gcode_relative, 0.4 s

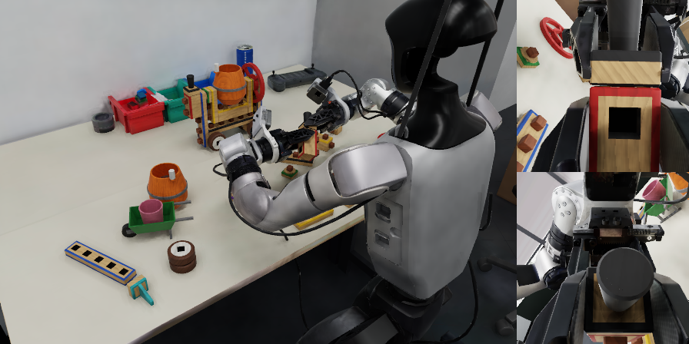R 304 -13 162, 0 100 -2, 62 -2 -79, 31. L 286 -3 148, -5 -100 -1, -61 2 79, 31. Camera -325 574 625, 67 -49 -57, -59 -81 0

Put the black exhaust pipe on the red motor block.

T1 G91 G1 X-1.1 Y-0.1 Z-1.0 A0.0 B0.5 C0.2 S0.0
T2 G91 G1 X-0.2 Y-0.1 Z0.3 A0.1 B-0.3 C-0.4 S45.2
